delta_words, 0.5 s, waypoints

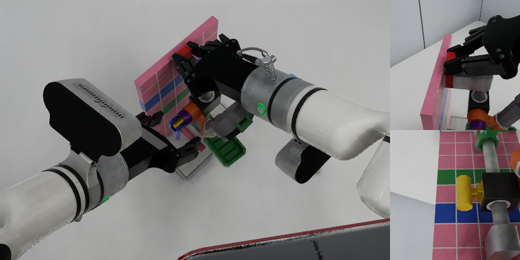R -9 554 319, -60 51 62, -71 0 -70, 19. L -30 598 225, 49 67 56, 79 -7 -60, 58. Camera 831, 0 93 36, 100 0 0

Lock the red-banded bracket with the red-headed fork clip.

R tipnear 1 open 12 L right 1 tipaway 0 open 1
